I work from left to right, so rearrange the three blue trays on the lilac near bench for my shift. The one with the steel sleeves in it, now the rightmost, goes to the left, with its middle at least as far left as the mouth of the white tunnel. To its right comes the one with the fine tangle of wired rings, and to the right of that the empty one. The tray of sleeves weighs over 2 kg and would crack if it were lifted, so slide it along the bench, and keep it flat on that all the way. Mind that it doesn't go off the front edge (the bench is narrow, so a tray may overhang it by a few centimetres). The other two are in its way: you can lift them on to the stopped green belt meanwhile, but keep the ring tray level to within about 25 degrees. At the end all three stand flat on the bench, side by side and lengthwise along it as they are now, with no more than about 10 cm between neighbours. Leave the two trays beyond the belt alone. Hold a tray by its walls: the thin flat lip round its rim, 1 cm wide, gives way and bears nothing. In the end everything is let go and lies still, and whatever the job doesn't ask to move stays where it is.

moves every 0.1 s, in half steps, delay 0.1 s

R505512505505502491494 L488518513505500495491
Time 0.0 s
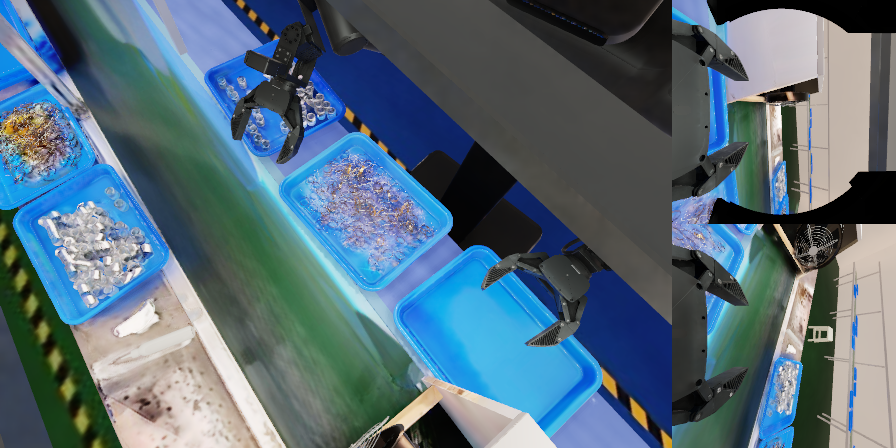C567 R450670353458560431415501552108e542655433 L563667269419526448446501584108e675615350

R509526513509506482494 L477538529513500491491
R511532513511508474485 L463550546520500489479e513520460
R514540516513508468488 L456560554523500485483e514532448
R511544520507504473482 L451558565525504484477
R504524516512508480487 L469528539515502492484
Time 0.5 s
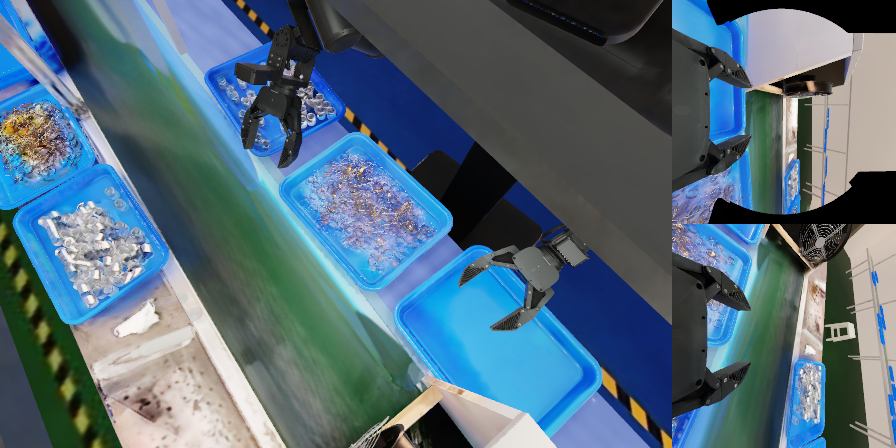C567 R454680357471573438419515557091e532654433 L555682280424546454446493584084e675620345

R505528520518512474492e391428580 L470524535515500492490e492534475
R511536534524514465487e375412586 L470544550523498485485e484548475
R524544548527518454490e372410575 L460544564527502485488
R538542566529518448483e383398580 L463536560527500485480
R548542582532518444487e394386583 L464530556525500484486
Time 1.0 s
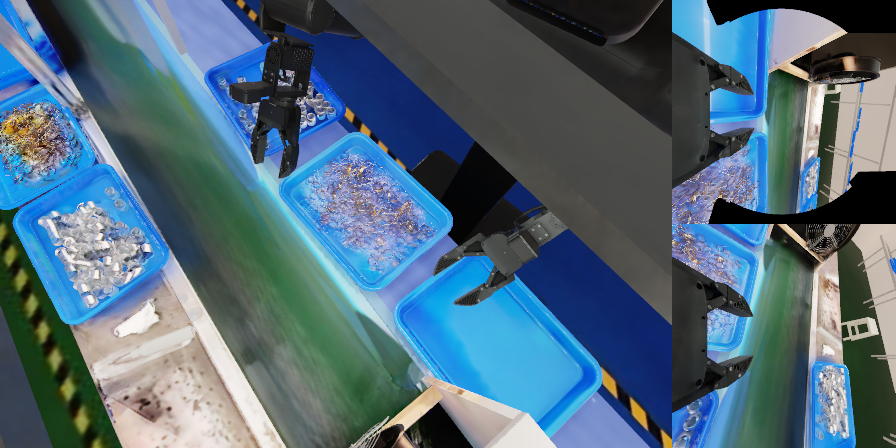C567 R457689358480581445423522561072e521645443 L549693293432565465443485581061e668632343

R561544602534516445482e416380585 L468524557525500484482e442564499
R573548613535514447487e439382579 L470520556527498485487e435562501
R581550620533508455482e471400569 L473518553525500484483
R581550605527500468487 L475518553525500484488
R580540586519498476482 L478514544522498487487
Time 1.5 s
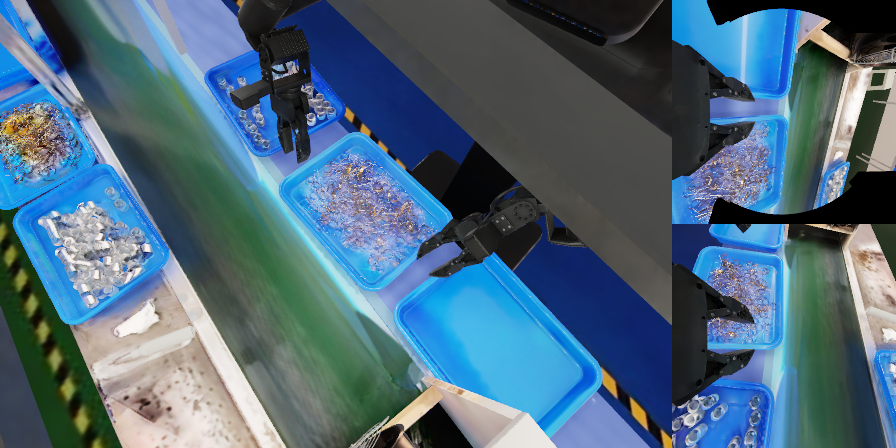C567 R473699379507593465437532571047e511626456 L544701309445582483440475576036e653645346

R575534581516496480488 L483512533518498488492
R564528567513498483486e510448532 L493512509508500492495e488528461
R552522554510498486491e498440531 L497506495e507512469
R531512538508496492495 L502504494
R513506514
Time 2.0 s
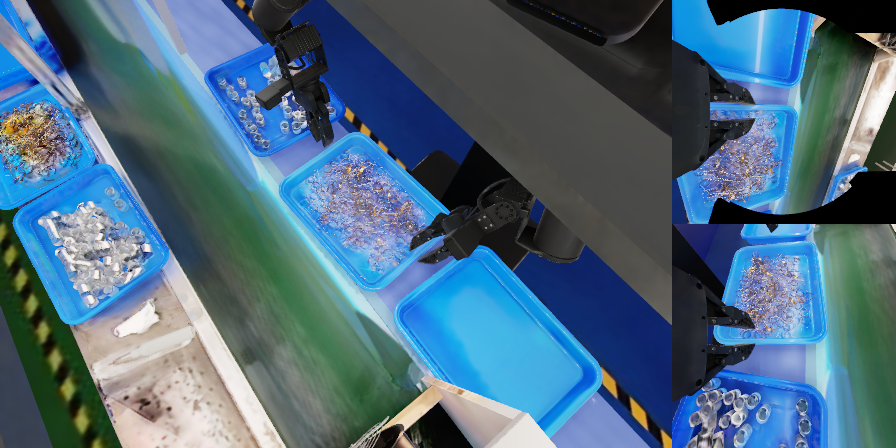C567 R488705393521594475439533572029e514618462 L541702314450586490438472573028e645651344

hold
hold
hold
R503516497 L500516500
R506532493 L502534501
R509540488e484490498 L500542506e536500452
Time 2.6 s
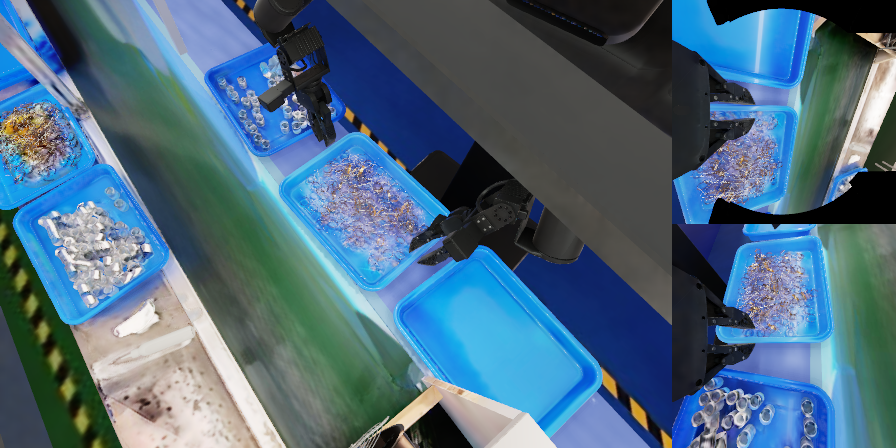C567 R488708393521595476439532572029e513617462 L541706313449586489438472573028e647652341

R511542484e480484499 L496544513e531502448
R516542494 L494542513
R517542492 L492540514
R507524491500500500471 L495522509500500500471e508502479
R502506494500500500471 L499508504500500500471e507500481
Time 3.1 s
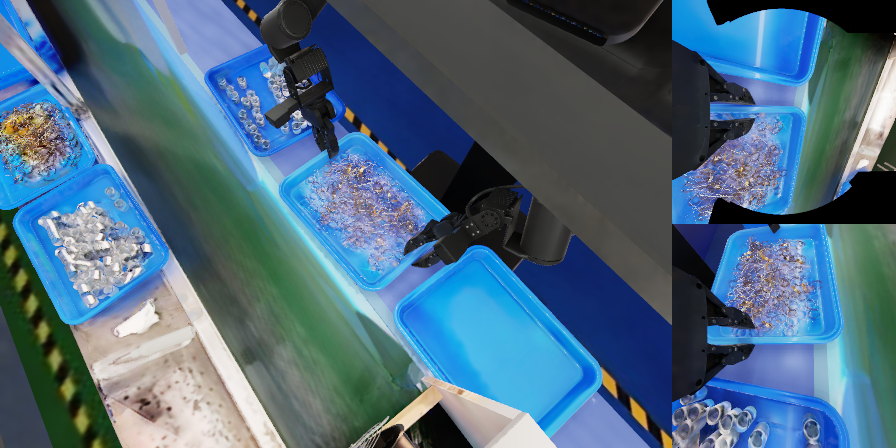C567 R490717390521595475439533572020e511617461 L540715315450586490438472573019e651652334

R499500498500500500481e494494500 L500500500500500500481
hold
hold
hold
R498472499 L499472502
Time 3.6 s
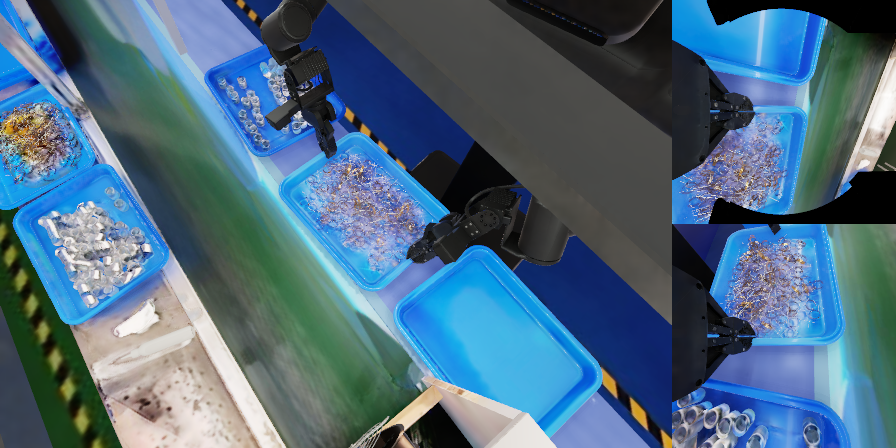C567 R490717390521595475439533572003e511616462 L540715315450586489438473573003e651653332

R498442499 L499442502
R493426496 L495424496e493506494
R495426496 L497424497e494508486
R496456499e495468509 L495454496
R496486499e495480505 L494484498
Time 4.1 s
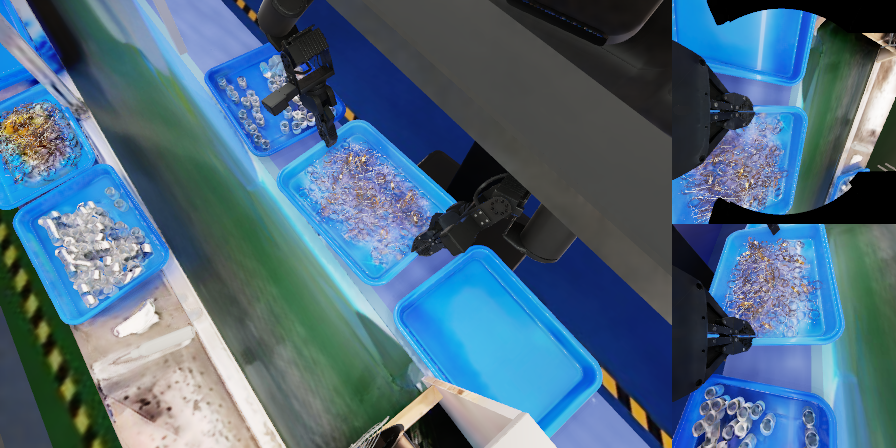C567 R490703390521595475439533572003e511612463 L540701316450586489437473573003e649654332

L496496499
L496496499
L498496499
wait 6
R478500488 L477500487
R459502476 L455502475
R432502461 L429504458e428542445
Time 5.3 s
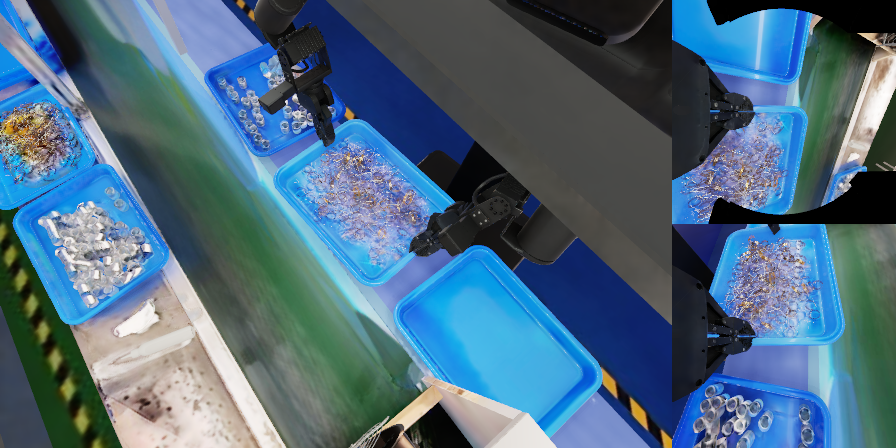C567 R486703388521595475439532573003e504608461 L536701313450586490438473573003e643656329

R420502451500502500497 L417506448499502502497e418542421
R413500447 L407506439
R413502447501502502497 L404506441
R411500446 L404506441500502500497e409516417
R412500449 L406506443e418506405
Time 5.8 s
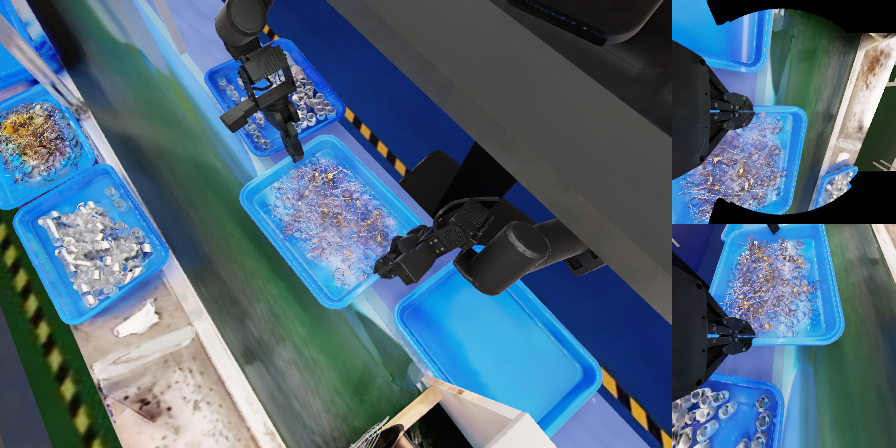C567 R465704375520595475440532574003e482596445 L514702300449586491438471573003e621663315

R411502453502502501497 L406506443
R415506456 L407506447500504500497
R415508456 L407506447e420480422
R413506453 L406504443499504502497e424470415
R414506451504502501497 L408504442
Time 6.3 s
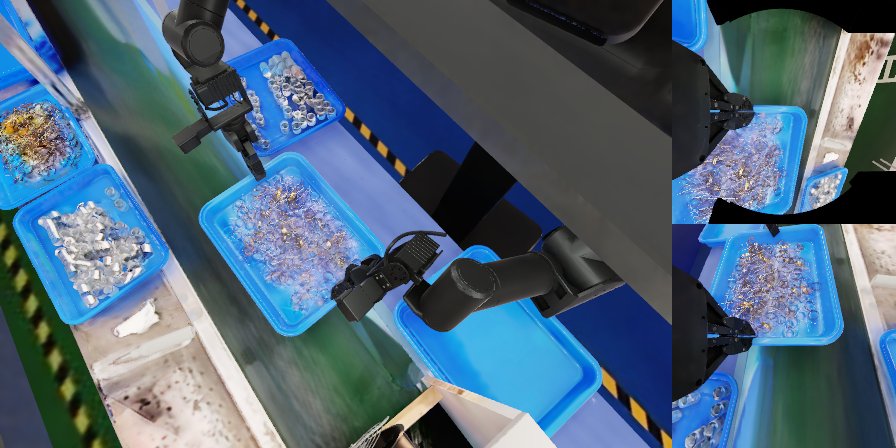C567 R442704361519595475441532574003e466581417 L490704286448585492440470574003e601661296

R416506452 L410504444
R433512463 L429510458e439460444
R453518475 L449514467e461464446
R477524487 L472524480
R488528492 L485528488
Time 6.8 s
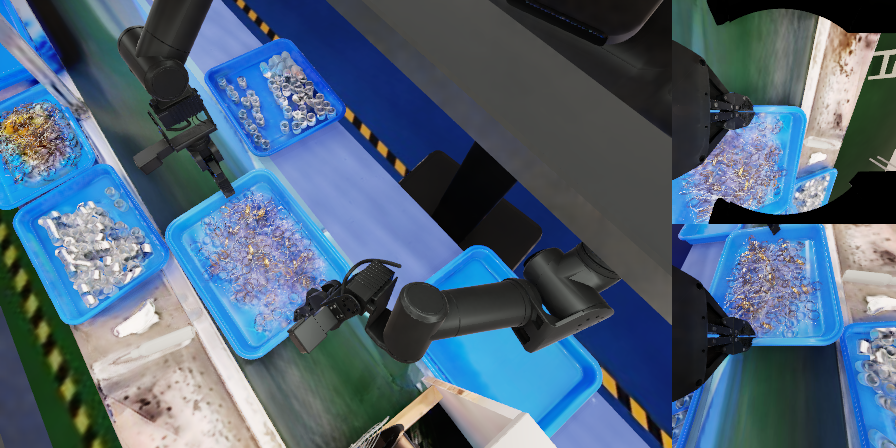C567 R427707352518595476441530575003e462586397 L474707276447585493441470575003e588653284

R496534499 L495536495
R500538500 L499540498e502490478
R501540502 L501542498e503488476
R502540501 L503542497
R502524501500502500519 L503526497501502498519
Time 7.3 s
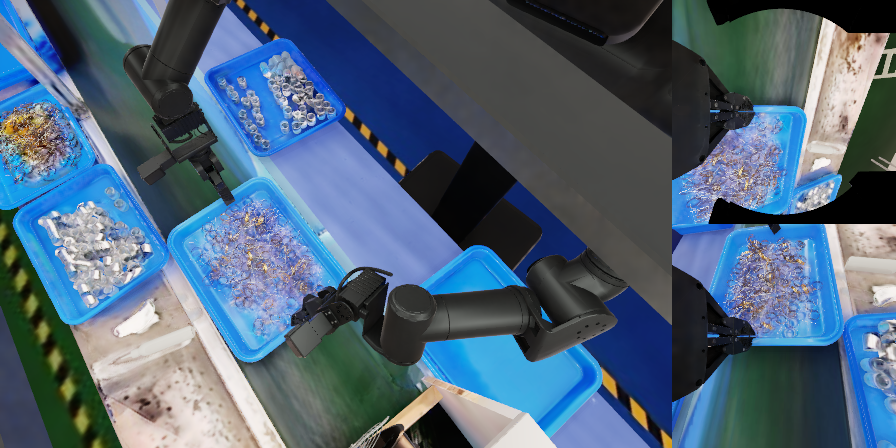C567 R426716352518595476441530575003e462592392 L473716276447585493441470575003e588651280

R504508501500502500519 L503510497501502498519
R502500499500500500516 L502502494498500499516
R499498502500500500506 L504506495499500498506
L505506495
L505506495
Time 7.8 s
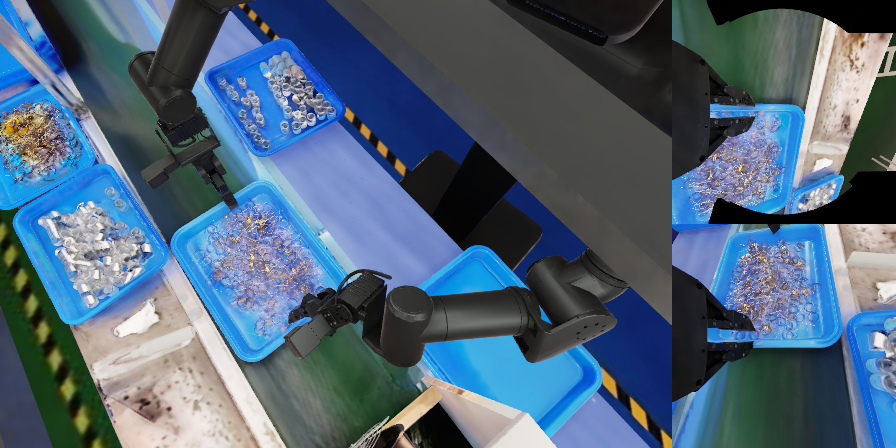C567 R427717352518595476442530576021e462594391 L473716276447585494442469575021e587651280

L505504497
L502504499
L502504499
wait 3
R495476509 L507472491
R490450514 L512444485
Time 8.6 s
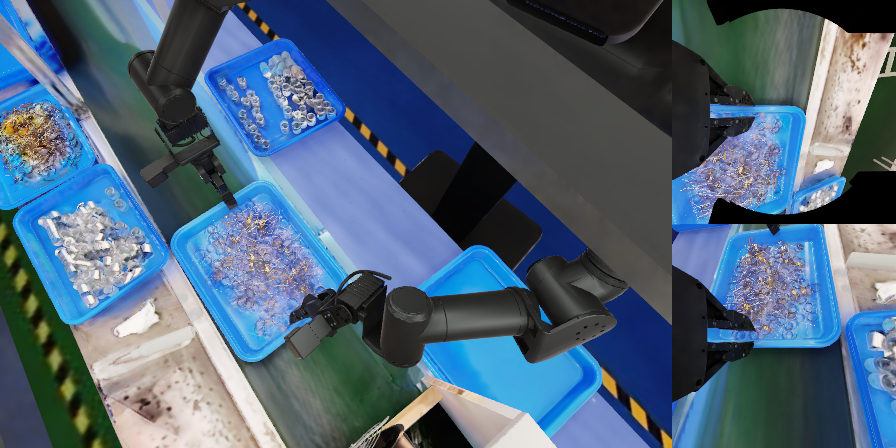C567 R427716353519595476442530575021e462592394 L474716275449586494441471576021e589651279

R479434530 L528424487
R480432544499502504500 L547422496
R480458580498504508500 L583446521e586518488
R483482605497504510500 L609466540e613524498
R487498623497506510500 L624482553
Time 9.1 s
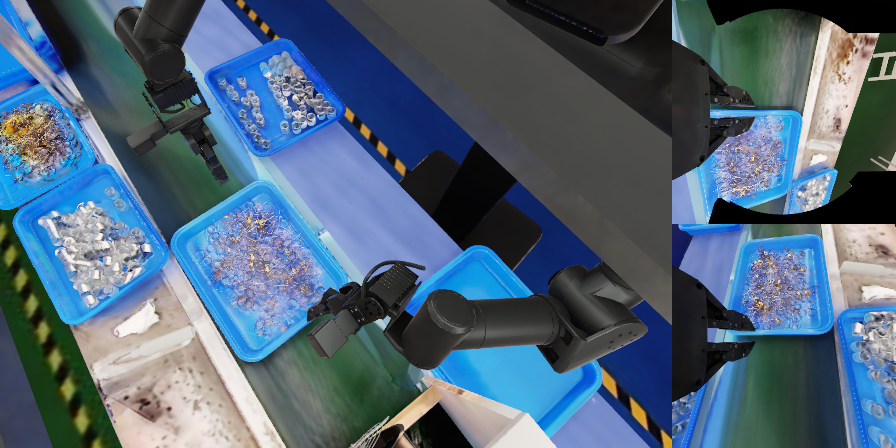C567 R422704370514596476441527576021e464584409 L491701277449585493441471575021e603653277

R486498619495506509500 L623480559
R487498617495506509500 L624480553
R487500617495508509500 L625480551
R487500617495508509500 L622478538499498502500
R487500617495506511500 L619478527
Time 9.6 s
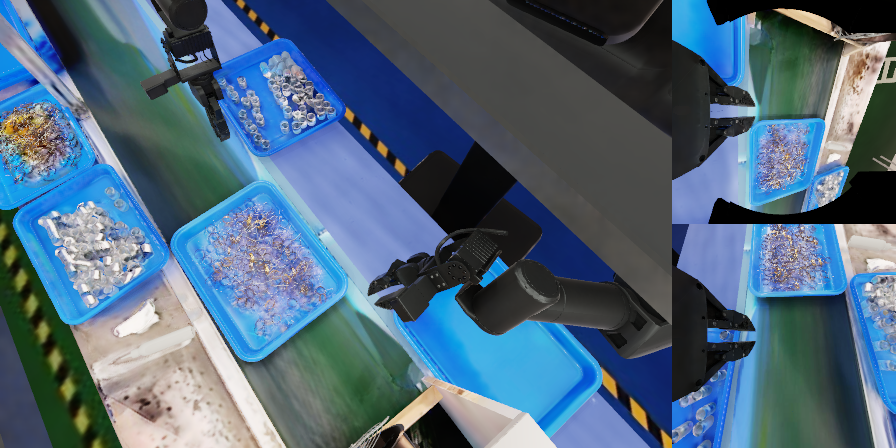C567 R419705403504597475442523578021e474588436 L522695289448585492441471575021e635651280

R486500610495506511500 L615478503497498503500
R483498599491508512500 L611478483495498505500
R477494599490508514505 L609480459493498504500
R485498616495508511505 L605482442491498504500
R490504628497508510500 L603482420488496505500
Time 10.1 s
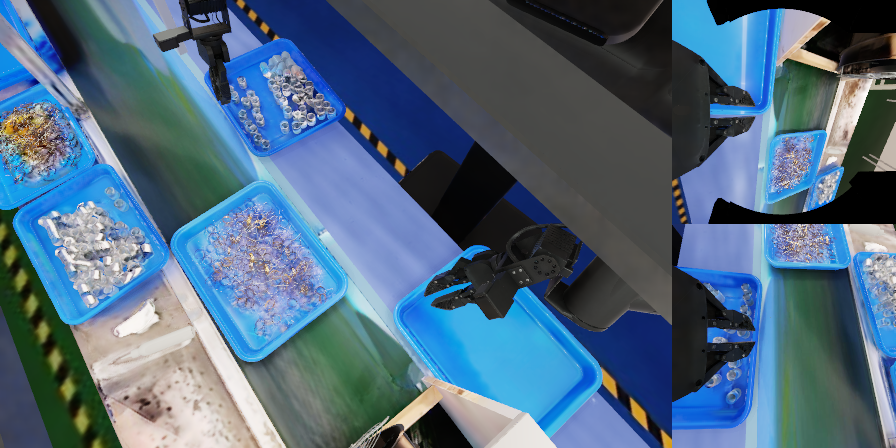C567 R415705432493596471443520579024e489602453 L549690282443581487441471576021e666631283

R489504630499508510500 L601482412488496505500
R491504632500508508500 L605484404488496505500
R489504632499506510500 L610484395486494505500e568430614
R491506632502506509500 L609482391487492503505
R492506626500508508500 L602482393487494503505
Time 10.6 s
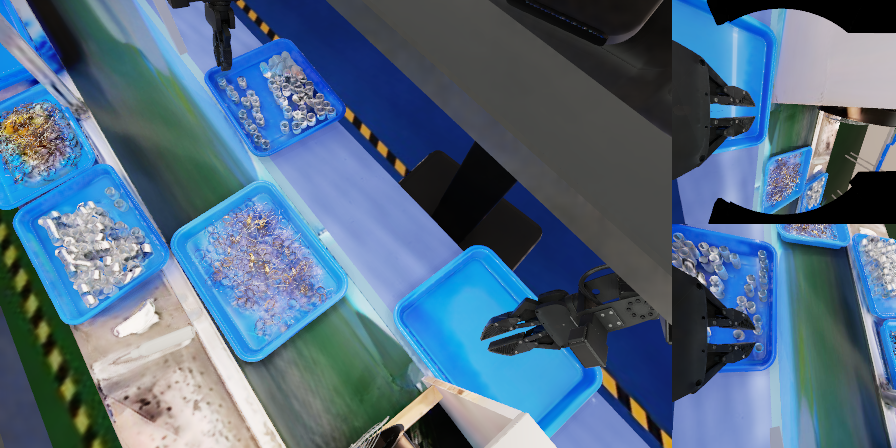C567 R412706464483594470445516582025e493606455 L572684259438575478442474577022e684608297

R489502601500506508500e473540463 L598480394486494505505
R488500575500504506500 L596480400488494507500
R486498527496504505500 L579484416490494506500
R485496502497504503500 L562488434493494504500
R491498495 L530492465
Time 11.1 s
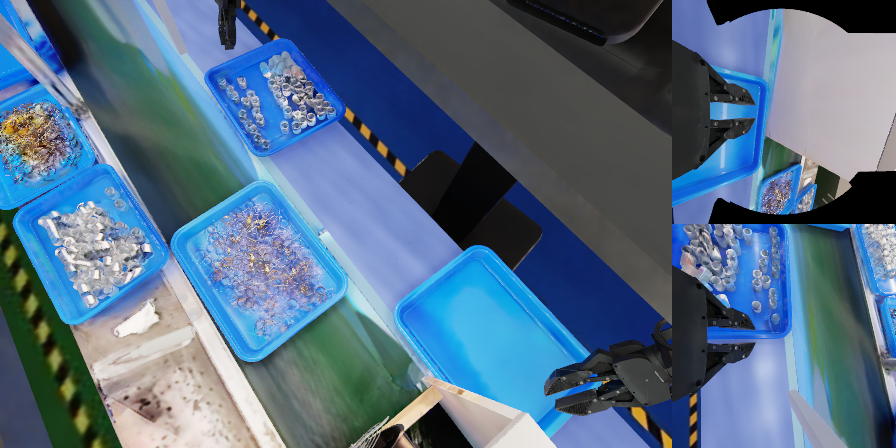C567 R410706480479593471447514583025e487613448 L592680237435569470441478578026e688601310

L512498487
hold
hold
hold
Re506498508
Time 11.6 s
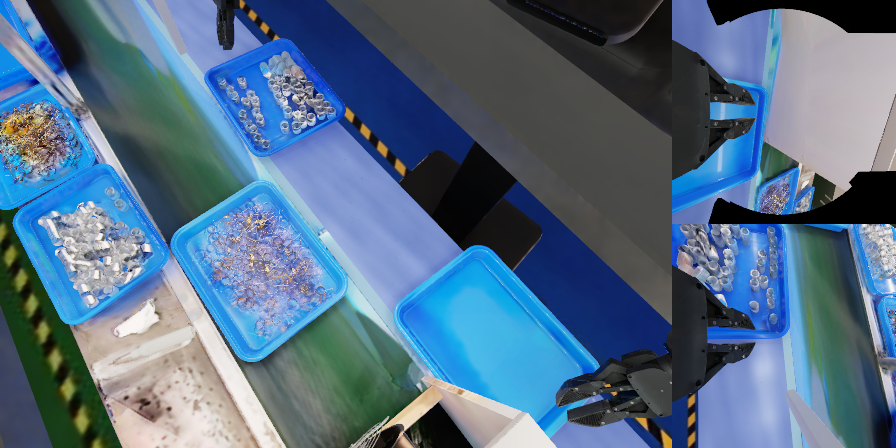C567 R409706480478593471447514583025e486614446 L593680236435569469440479577026e688601311

R505516497
R501530488
R507540489
R509542490
R507542489
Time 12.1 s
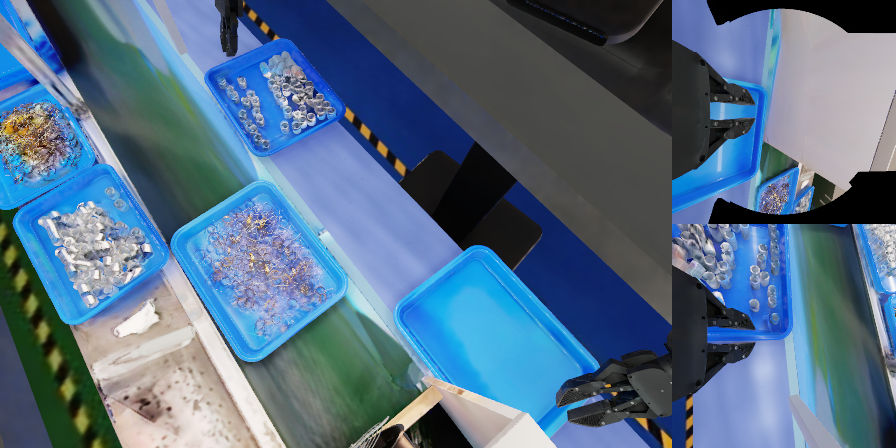C567 R411713478478593471447514583025e486617444 L593680236435569469440479577026e688601311

R507542489
R504526493498500499485
R502510499498500499485
R499500504498500499489
hold
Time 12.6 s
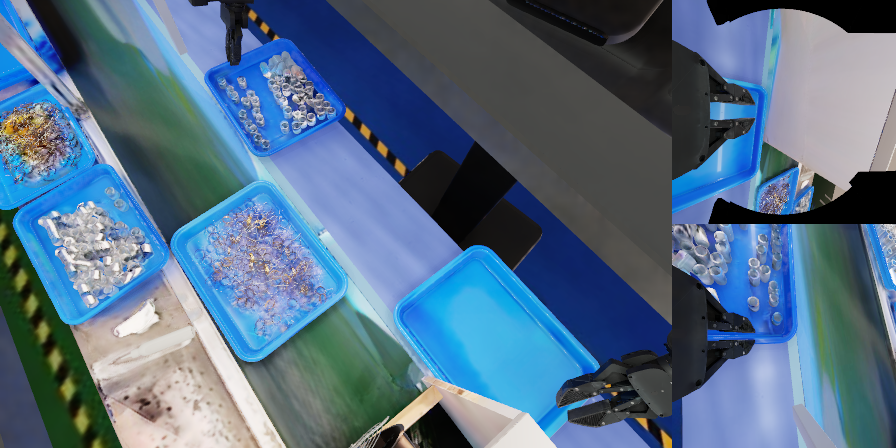C567 R412718477477593471447513584012e486620442 L593680236435569469440479577026e688601311

hold
hold
hold
hold
hold
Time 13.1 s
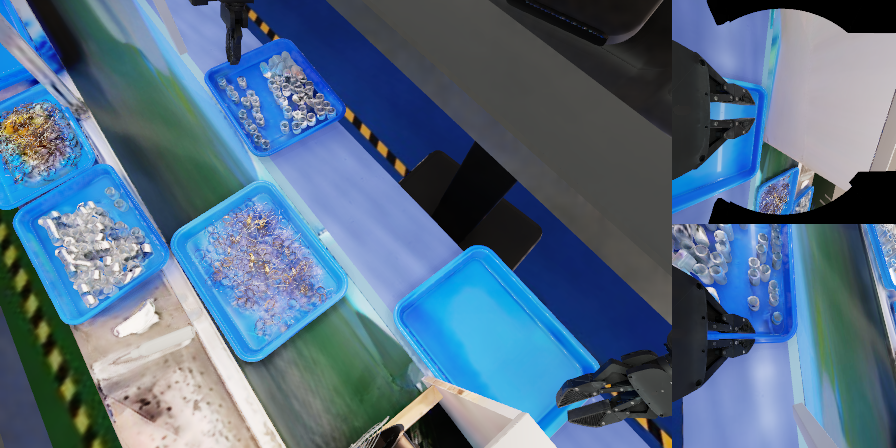C567 R412718477477593471447513584011e486620442 L593680236435569469440479577026e688601311

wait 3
R502502494
R503500488499498498500
R506500477501496498500
R511498468
R523498454502494501500e577450596
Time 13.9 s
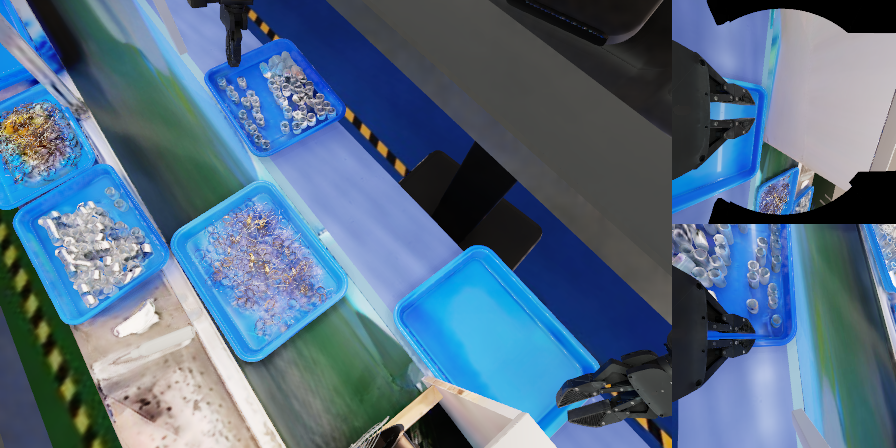C567 R411719473477593470447514584012e490618446 L593680236435569469440479577026e688601311

R541496443503490497500e568446579
R553500434504486493500e553454556
R550502433501488496500
R542502437499492498500
R541502433497492497500
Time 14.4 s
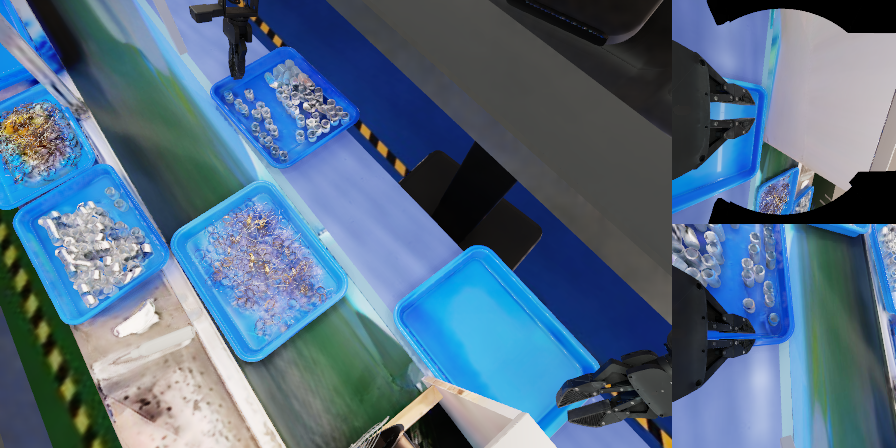C567 R419718458479593470441512580012e503611460 L593680236435569469440479577026e688601311

R540500430499492498500
R539500428499492498500
R541498426497492497500
R542498429497492497495
R546500432499494498495
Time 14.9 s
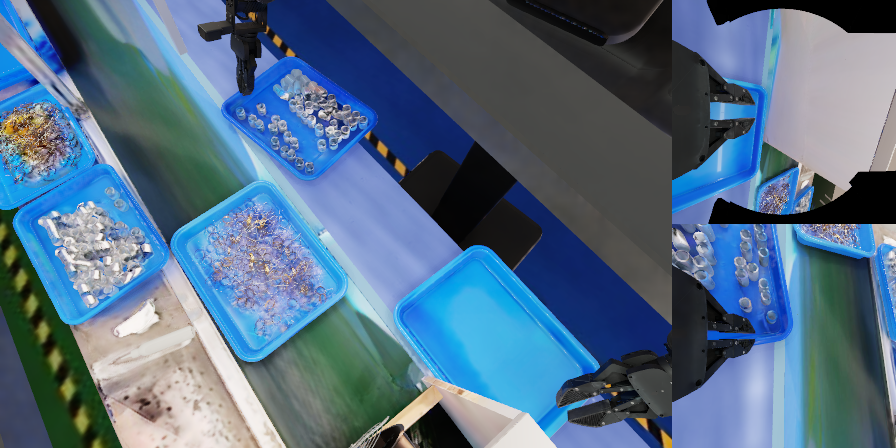C567 R427717442481593469437512576011e510610464 L593680236435569469440479577026e688601311

R549500435
R555500436
R559500435e540518507
R559500435e538522504
R500500500500500500500
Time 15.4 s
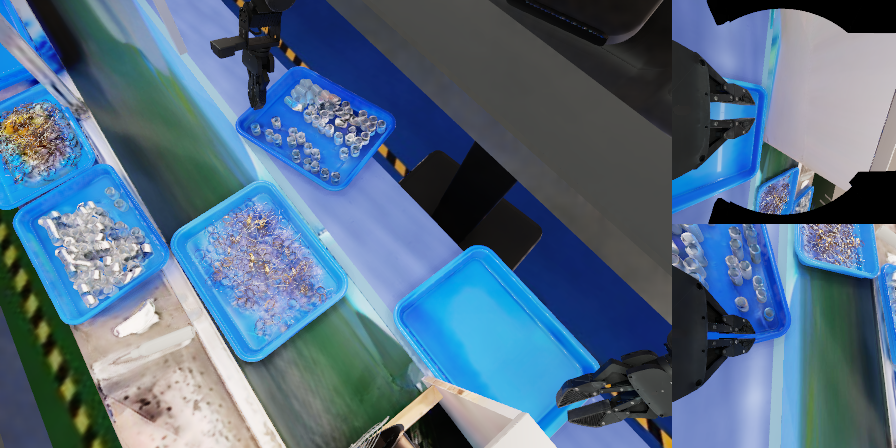C567 R436716431480594471436510577009e517611466 L594680236435569469440479577026e688601311

R500500500500500500500
R493500517507504504500
hold
hold
hold
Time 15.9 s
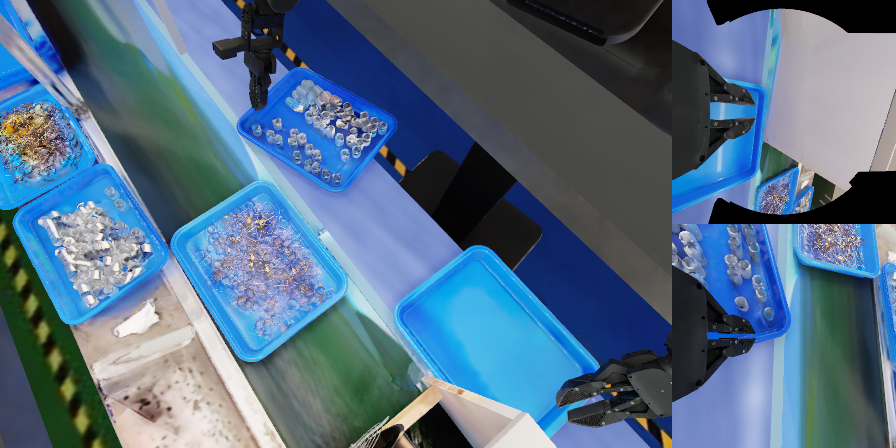C567 R436716430479593471436510577009e518612466 L594680236435569469440479577026e688601311

hold
R502500501501500498517 L487504525504500495500
R502500501501500498517 L474508551508500492500
R496484501500498500515 L449510586515504492500
R490466506500498500506 L438514605519504491500
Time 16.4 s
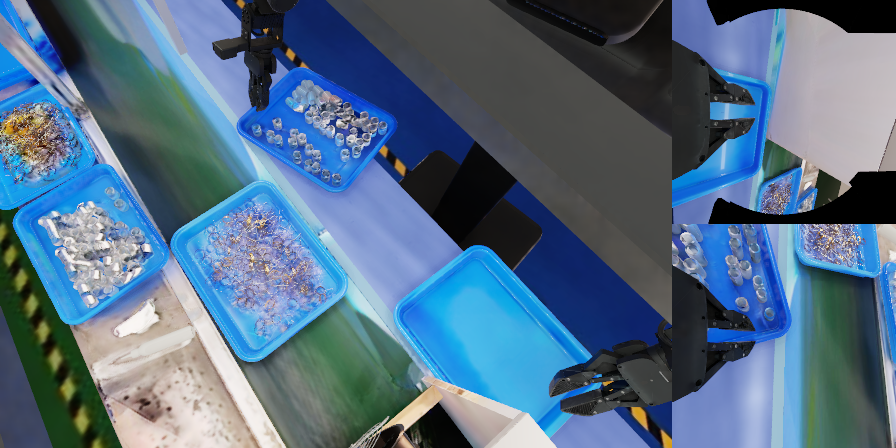C567 R436716431480594471437510577025e518611466 L590682244439574471438478575026e688601308

R485452508 L430514618522506489500
R483448508 L432514618522506489500
R483450508 L432514620522506489500
R486454506 L432516620522504489500
R491474504 L429514622522506489500
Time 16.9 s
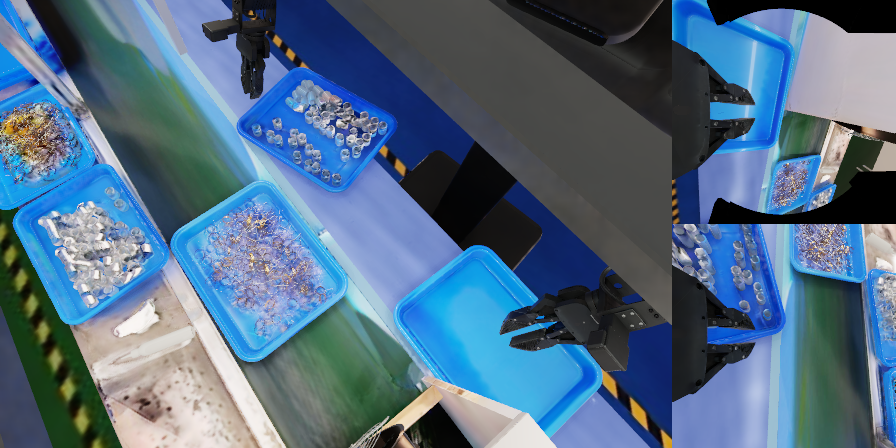C567 R433704433480594471436510576026e518608467 L574686272448584487436471571026e683605292

R496490499 L433516625522506489500
L435516623522506489500
L439516624524506488500
L443520625523506484500e419686530
L420518642525506486500e402726577
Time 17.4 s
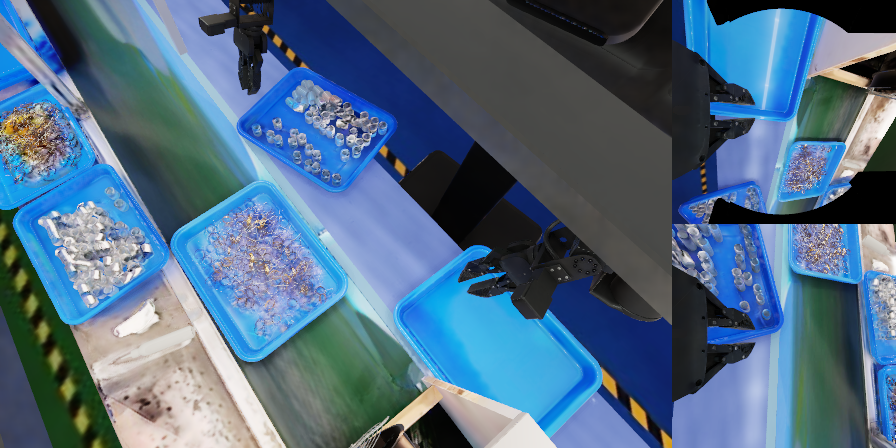C567 R433702433480594471436510576026e518607467 L562691297458591501432467565026e665619273

L399508657527508491500e371712583
L401502647524510494500e369654570
L424508624519506493500
L437514615517504492500
L443514611517502492500
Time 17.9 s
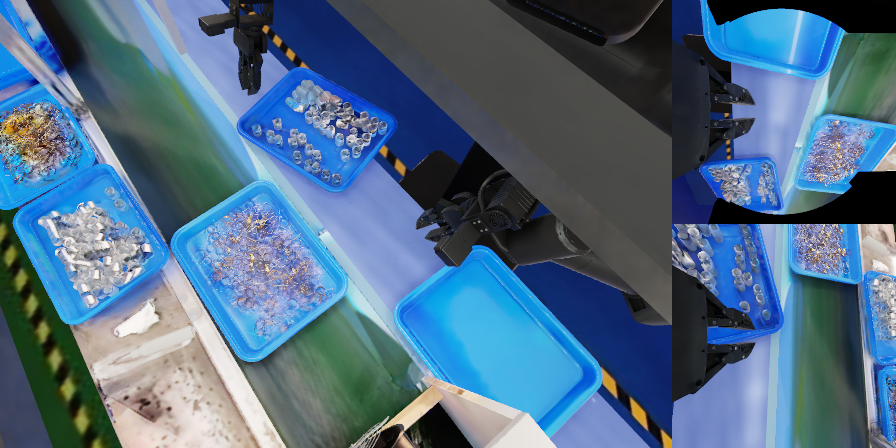C567 R433702433480594471436510576026e518607467 L541695331466592520431461561026e641655291

L446516605515502492500e413536528
L449516604515504492500e411526515
L449516602512504493500
L449516604510504492500
L450518605510504492500e420512540
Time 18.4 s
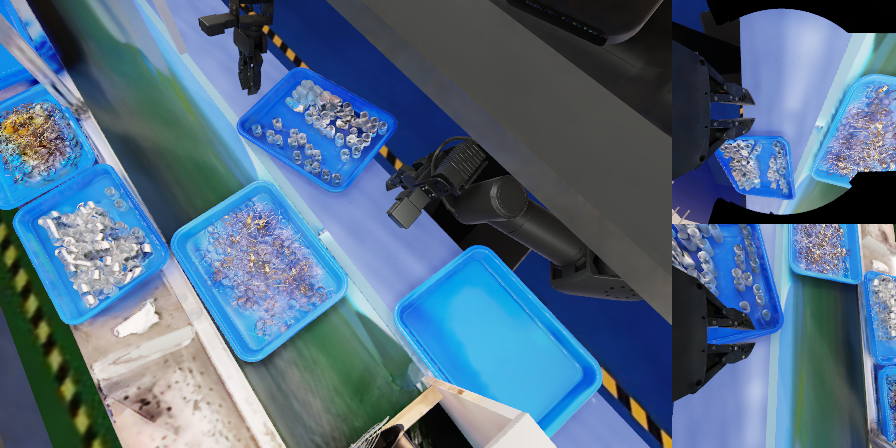C567 R433702433480594471436510576026e518607467 L527699357473591533428459556026e620663302

L452518601510502492500
L452518601510502492500
L459514588510502494500e432496527
L466512570507502496500e438492508
L485510533
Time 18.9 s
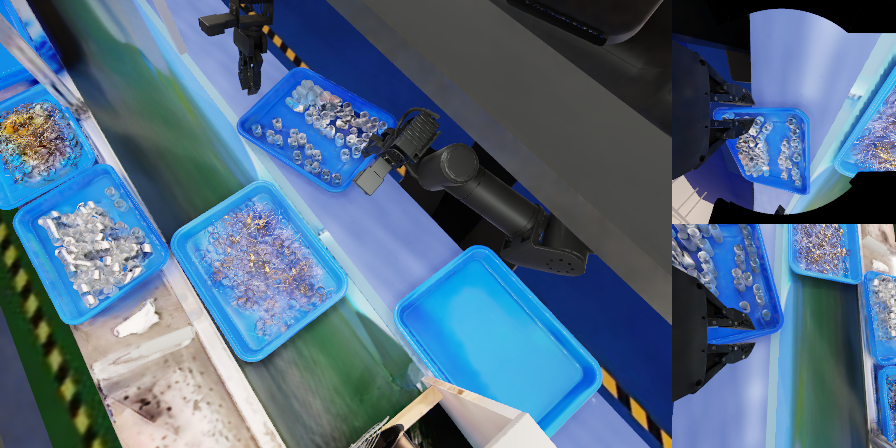C567 R433702433480594471436510576026e518607467 L516703380478589541426458552026e604664311

L497502512
hold
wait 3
L499518504
L496534507
L493542509e483496479
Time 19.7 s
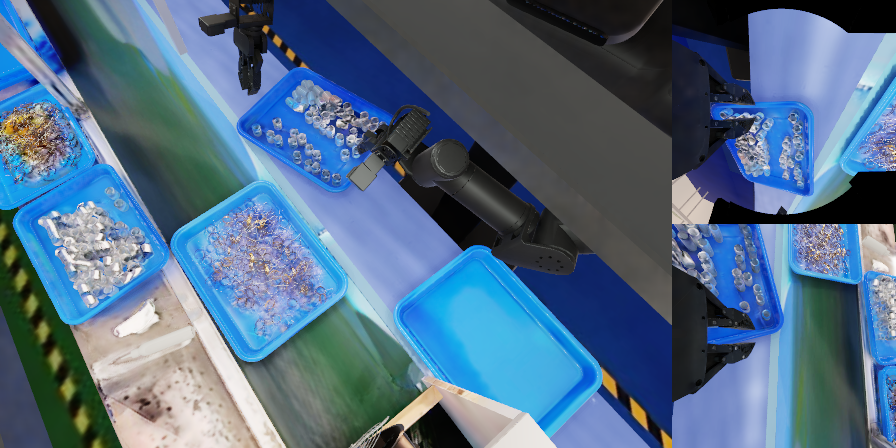C567 R433702433480594471436510576026e518607467 L515706382479588541426458553026e600663311

L492542508e476494475
L493544502
L495546503
L497526503498500499484
L500506500500500500484e492498492
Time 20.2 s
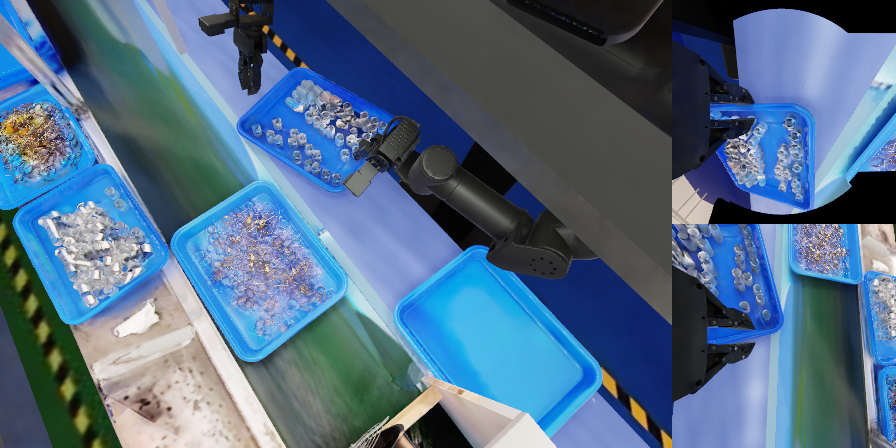C567 R433702433480594471436510576026e518607467 L513716384479589541426458553023e597663308

L499498502500500500488e494498490
L499500498499502502495
hold
hold
hold
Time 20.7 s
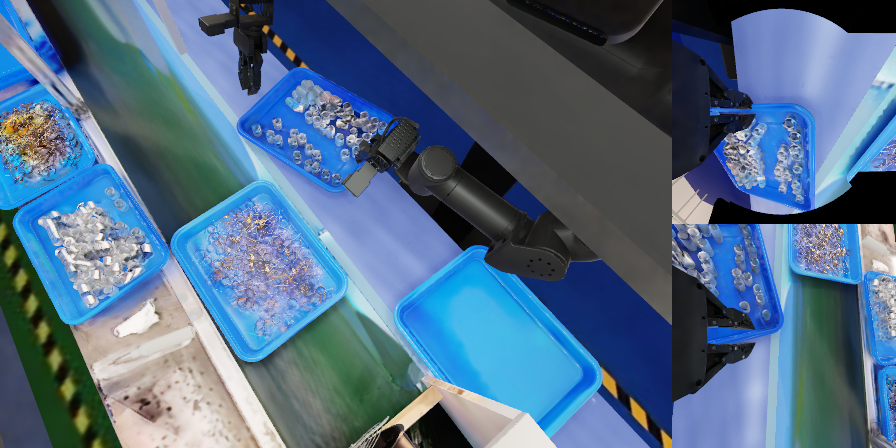C567 R433702433480594471436510576026e518607467 L513716384479589541427458553011e596662307

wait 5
L502500494
L503500488500502500500
L503500474499504498500
L502500461498506499500e490490454
R507500491 L503500445498508499500e490486437
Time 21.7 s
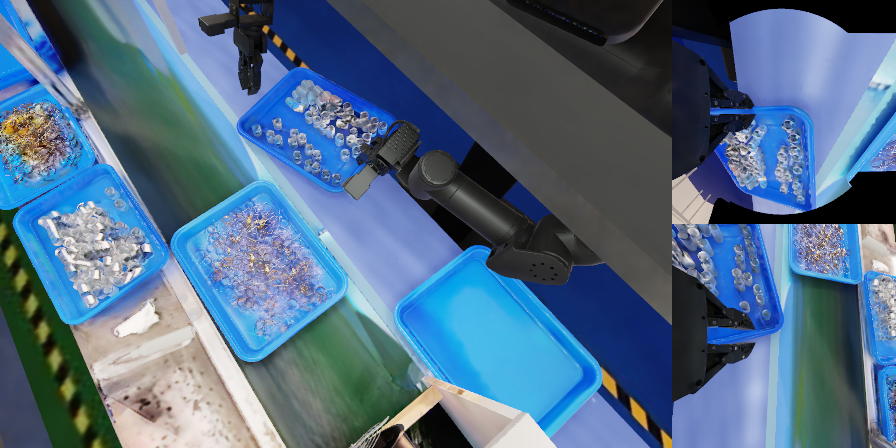C567 R433702433480594471436510576026e518607467 L513714381480588543429456555011e596661303

R515500483501502498500 L508506432496512499500
R525498470499502498500 L509510424494512498500
R531498461499500498500 L508512419494508498500
R536498454499500496500 L506512417494508498500
R538496452499502496500 L509514415494510498500e498472433
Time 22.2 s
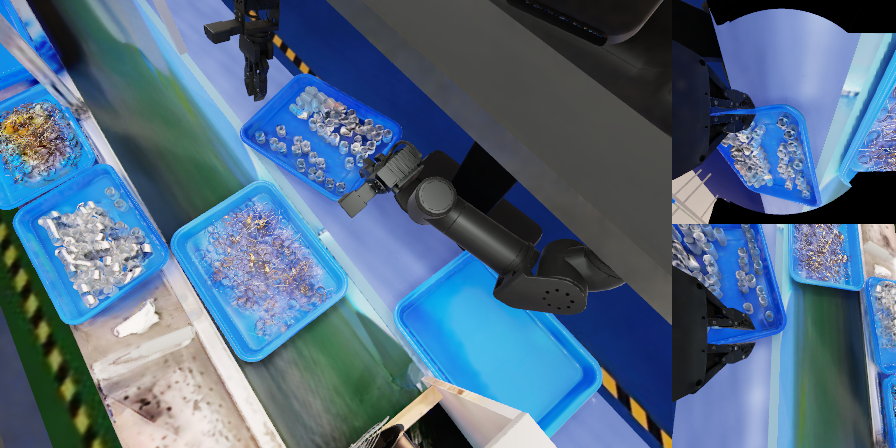C567 R440702425483594471437512577026e520609467 L516714366485588545436456563011e595657289

R539496450497500495500 L506508425496510499500e495470436
R539498450497500495500 L505502431496512499500
R539500450499500496500 L507502436498510499500
R539500449499500496500 L504502433498510501500
R539498449497500495500 L512502435498508499500
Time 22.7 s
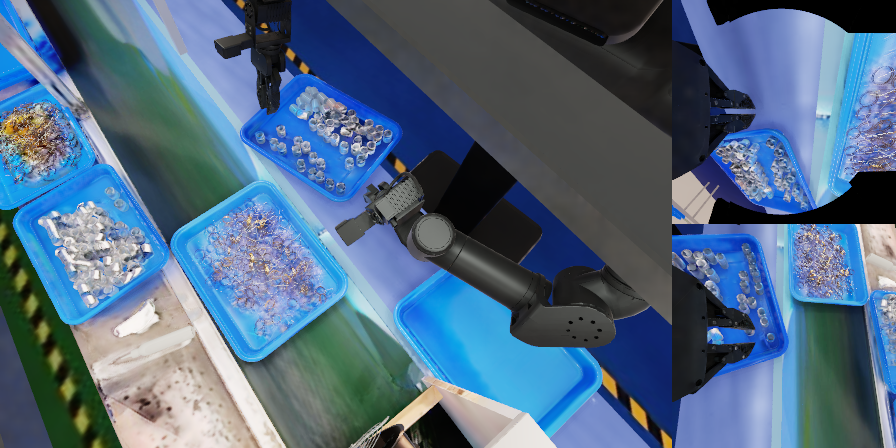C567 R450701413487595471438515577026e521614466 L519715350490588546443457570010e596651276

R539498449497502495500 L514500435498506499500
R539498450499502496500 L523502440
R538498446497500495500e490494499 L530500444
R535498447497500495500e484476506 L535498449
R541504464502500494500 L535498449
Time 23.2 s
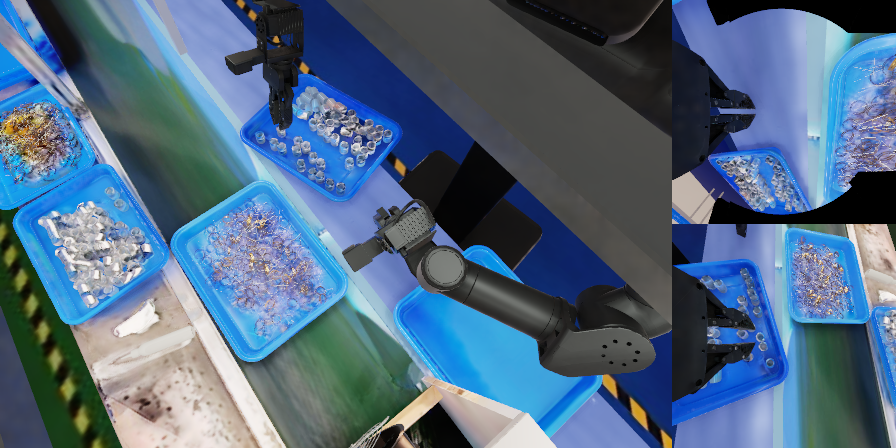C567 R459700400491595469440519577026e521618464 L525714336491589545445458572010e602647267

R536504468 L534498453
R525500470499500496500e486482505 L531498457
R513500483e484472506 L524498467
R506504502 L518500474
R503504505 L504500493500500500511
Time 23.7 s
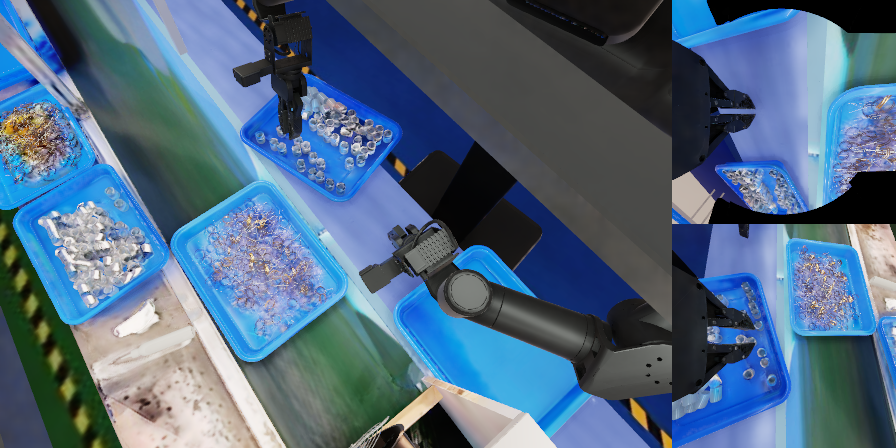C567 R465700394494595469440521577026e518614465 L532714326491589545445458572010e609643262

L492500508500500500511
L491500510500500500508
Re497488503
Re497488503 L501504498
hold
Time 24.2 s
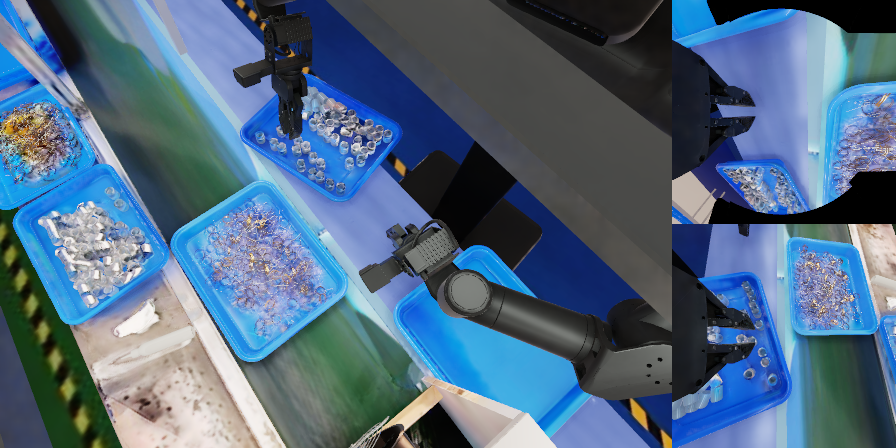C567 R465701395494595470440521577026e518613465 L531714327491589546445458572020e609644262

hold
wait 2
L491486516498496499500
L485474533496492501500
L476458564495488503505
L471454575494486500505
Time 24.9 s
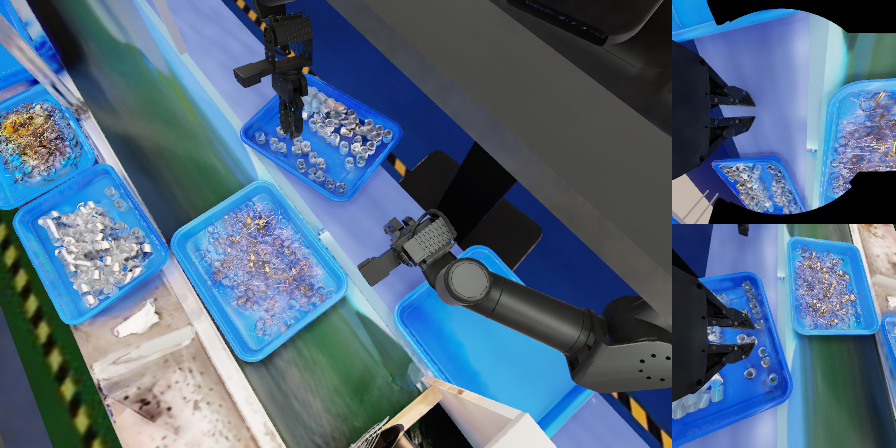C567 R465700395494595469440521577026e518613465 L528711332489591540439462570021e607646266

L473458590494486500506
L475468593493484502500
L480480602494484500500e453528558
L482488603494484500500e444522561
L485496600492486500500
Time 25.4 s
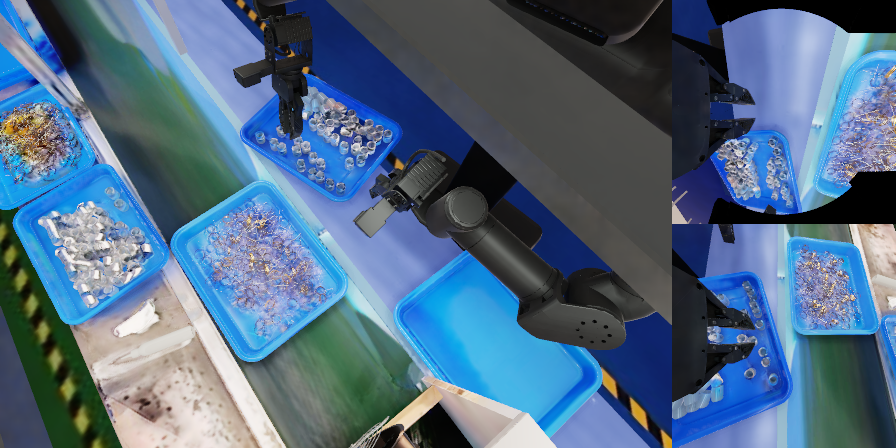C567 R465700395494595469440521577026e517613465 L521704354483594530429467562027e598654281

L487500600492486500500
L491504587494488498500
L495504571496490499500e454502554
L496504536496494499500e467494522
L497500510
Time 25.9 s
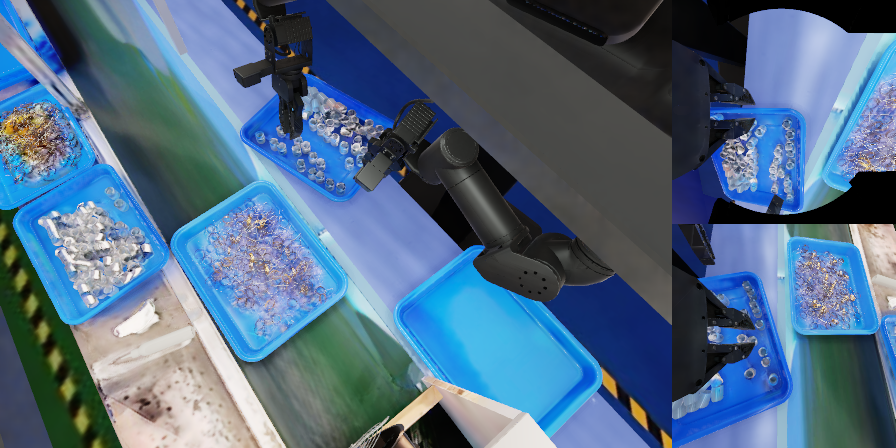C567 R465700395494595469440521577026e517613465 L518704373480595523423470556027e588658295

hold
hold
hold
L495518503
L490536506
L491546510
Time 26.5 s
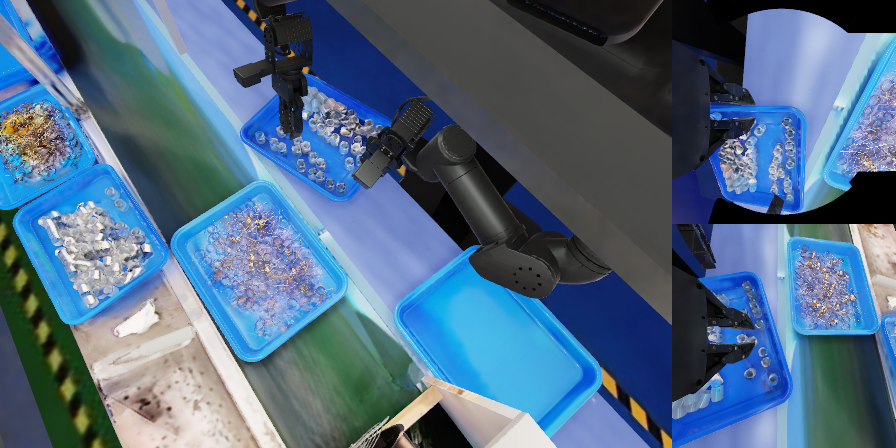C567 R465700395494595469440521577026e517613465 L516708373480595522423471556027e586657296

L491548510e487494501
L491546510501502498500e485494500
L488544505
L494526507500502500483
L501508504500502500483
